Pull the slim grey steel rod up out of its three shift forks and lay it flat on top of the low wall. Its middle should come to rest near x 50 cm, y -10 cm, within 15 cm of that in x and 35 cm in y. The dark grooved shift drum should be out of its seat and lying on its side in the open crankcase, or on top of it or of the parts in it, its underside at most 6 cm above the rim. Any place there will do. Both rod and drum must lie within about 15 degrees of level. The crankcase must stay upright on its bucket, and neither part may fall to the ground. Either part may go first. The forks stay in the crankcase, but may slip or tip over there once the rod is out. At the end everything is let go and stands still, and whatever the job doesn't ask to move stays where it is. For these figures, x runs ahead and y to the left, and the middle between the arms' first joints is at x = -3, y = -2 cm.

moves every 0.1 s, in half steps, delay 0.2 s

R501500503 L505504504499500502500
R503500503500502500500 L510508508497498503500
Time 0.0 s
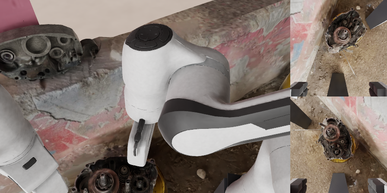C551 R502628323499600499522501598078e616546298 L443631301500600499577499437079e369545213

R526494524500514500500 L534526524491494508493
R548490546500526500500 L558544541485492514493
R577484572500540500500 L590570564476486521491
R602480591500550500500 L618592582470484528500
R625478606502558501500 L641610594464480532486
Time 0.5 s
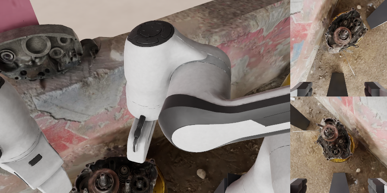C551 R504628326499600499528502596078e617547297 L445632303498600497579500438067e373543219

R638478610504564501500 L651622602459480535495
R648480607504568501500 L652626600456478536487
R651482602504570501500 L648624599456478536500
R656484589502570501500 L641628588459478535487
R657484578502568501500 L632630578461478533500
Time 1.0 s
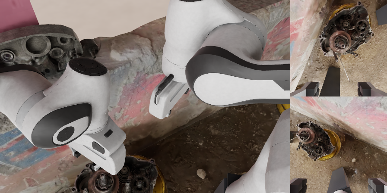C551 R524622347499600499562501578078e625554285 L466649318482596477585504447045e403542251

R662484565502568501500 L617638561464480530490
R665486556502566501500 L603644545465480528500
R671486545502566501500 L578644526471482524494
R673484537502564501500 L559638514477484520500
R662484532502560501500 L535616501483488513500
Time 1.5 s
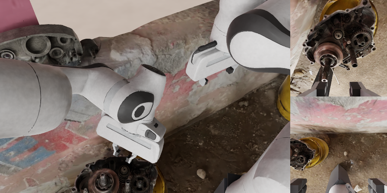C551 R553618363499600500589501545078e626562268 L485673329468583455589510455028e430563280

R651482528500556500500 L518592491489492509500
R631484525500550500500 L510556489492494506500
R615484522498544499500 L508530490497494503500
R580490514498532499500 L511510493
R550496508497520497500 L512504496
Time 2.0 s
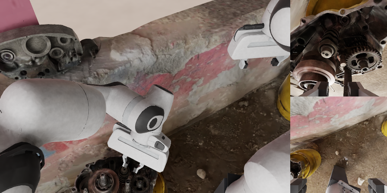C551 R581614371498600502599502510078e620567256 L489693329464576447590513458024e439581290

R527500503497510497500 L512504496
R515504501495506496500 L510504495
R513506500495504496500 L508504494
R513506500495504496500 L508504494
R513506500495504496500 L508504496
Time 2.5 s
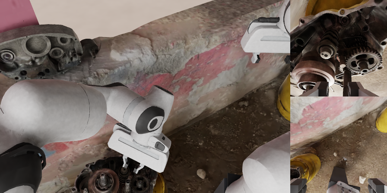C551 R587613372497600503600503501078e617567254 L489693329464576446590513458024e440581290

R512504502495502496500 L505504497
R509502503 L504504499
R505500504 L502506501
L502506501
L501504503
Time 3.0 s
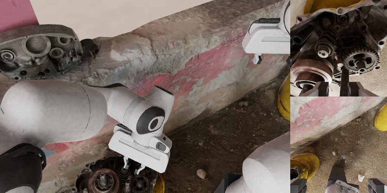C551 R589613372498600501600502499078e617566255 L490693328465576446591513460024e440581290

hold
hold
hold
hold
hold
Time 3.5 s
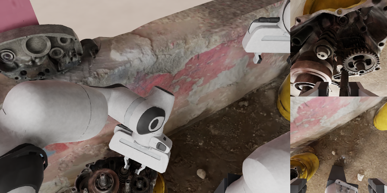C551 R589613372499600500600501499078e617565256 L490694329465576446591513460024e440582290

L494516492
L489532484
L487548477498500499500
L483556469
L484546473
L487532481
L491518490
